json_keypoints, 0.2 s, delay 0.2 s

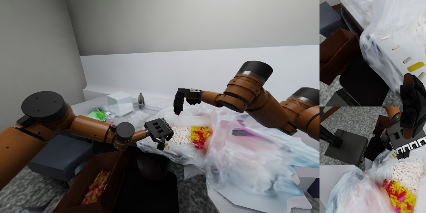R 655 -102 308, -6 32 -95, -91 38 18, 73, tips -94 -69 153, -121 -146 155, -95 -163 153, -37 -90 42, -19 -109 34. L 689 -15 57, 18 7 -98, 94 -31 15, 61, tips -96 72 151, -110 135 156, -86 153 152, -37 90 42, -19 109 34. Base. Camera 84 -3 570, 93 2 -38, 2 -100 0
{"right": {"points": [662.3, -140.6, 421.2, 697.7, -119.7, 299.2, 612.9, -84.5, 316.3], "thumb": [-94.1, -69.2, 152.9], "index": [-120.7, -146.1, 154.7], "middle": [-94.6, -163.2, 152.7], "ring": [-37.3, -90.2, 42.4], "little": [-19.2, -109.1, 34.0]}, "left": {"points": [667.8, -23.1, 174.8, 727.6, -27.1, 63.2, 651.4, -2.4, 50.9], "thumb": [-95.6, 72.1, 150.7], "index": [-110.3, 135.0, 155.6], "middle": [-86.0, 152.9, 152.3], "ring": [-37.0, 90.4, 42.0], "little": [-18.9, 109.2, 33.8]}, "base": [0.0, 0.0, 0.000]}

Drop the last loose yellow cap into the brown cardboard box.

{"right": {"points": [662.5, -140.7, 421.2, 697.4, -119.7, 299.2, 613.6, -84.8, 316.2], "thumb": [-93.8, -69.2, 152.9], "index": [-120.8, -146.3, 154.7], "middle": [-94.8, -163.4, 152.7], "ring": [-37.6, -90.6, 42.1], "little": [-19.1, -109.2, 34.5]}, "left": {"points": [666.1, -27.9, 170.9, 727.9, -33.7, 60.7, 654.0, -5.4, 47.0], "thumb": [-94.8, 71.9, 150.8], "index": [-110.2, 134.9, 155.6], "middle": [-85.7, 152.5, 152.2], "ring": [-37.3, 90.7, 41.8], "little": [-18.9, 109.4, 34.0]}, "base": [0.1, 0.1, 0.000]}
